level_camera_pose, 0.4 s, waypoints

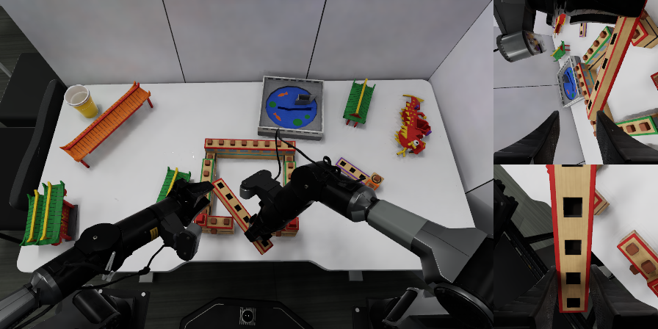R 9 689 163, -44 88 -19, 65 46 61, 31. L -98 626 224, 65 48 59, -27 87 -41, 37. Camera 852, -2 91 42, 100 2 0
R502672291456588481565546561031 L476656306565548559473587459037

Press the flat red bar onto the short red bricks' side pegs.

R502671291454587481565547560000 L481664293579549537454587483036
